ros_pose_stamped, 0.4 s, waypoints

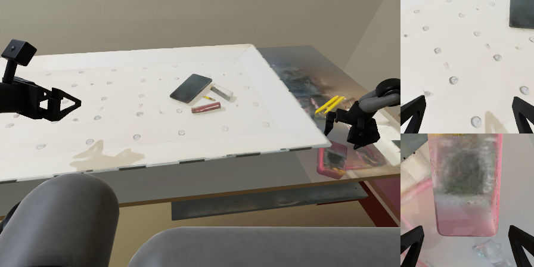R 491 -390 70, -6 5 -100, 46 89 2, 89. L 456 395 258, 76 -31 -57, -38 -92 0, 89. Base. Camera 63 60 544, 70 0 -72, 0 -100 0
right_pose: {position: {x: 0.4906, y: -0.3905, z: 0.0701}, orientation: {x: -0.237, y: -0.971, z: -0.019, w: 0.036}}
right_gripper: {position: 0.0887}
left_pose: {position: {x: 0.4561, y: 0.3954, z: 0.2581}, orientation: {x: 0.870, y: -0.172, z: 0.454, w: 0.089}}
left_gripper: {position: 0.0893}
base: {forward: 0.0000, left: 0.0000, turn_left: 0.000}

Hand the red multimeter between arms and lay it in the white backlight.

right_pose: {position: {x: 0.4940, y: -0.3861, z: 0.0679}, orientation: {x: -0.233, y: -0.971, z: -0.019, w: 0.040}}
right_gripper: {position: 0.0900}
left_pose: {position: {x: 0.4562, y: 0.3955, z: 0.2582}, orientation: {x: 0.870, y: -0.172, z: 0.454, w: 0.088}}
left_gripper: {position: 0.0891}
